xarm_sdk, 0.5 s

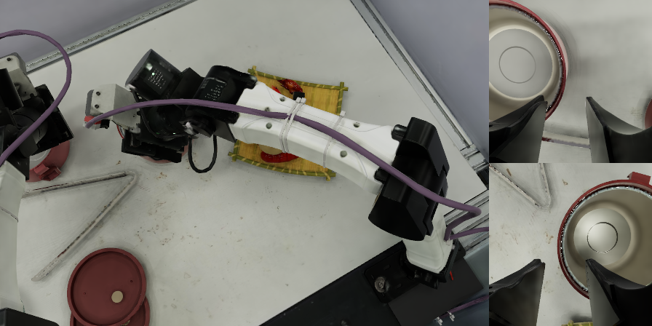R 422 29 130, 30 57 -77, 88 -47 -1, 41. L 552 194 92, 59 -5 -81, -8 -100 0, 39. Camera 158 2 775, 23 -14 -96, -48 -88 1
right.set_servo_cartesian([421.5, 28.5, 129.6, -179.5, -39.9, 61.3])
right.set_gripper_position(396)
left.set_servo_cartesian([551.5, 194.1, 91.8, 179.8, -36.3, -4.3])
left.set_gripper_position(380)

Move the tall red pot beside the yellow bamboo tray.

right.set_servo_cartesian([420.2, 33.1, 136.3, -179.3, -40.3, 62.2])
right.set_gripper_position(389)
left.set_servo_cartesian([578.0, 192.6, 105.6, 180.3, -40.5, 4.4])
left.set_gripper_position(391)
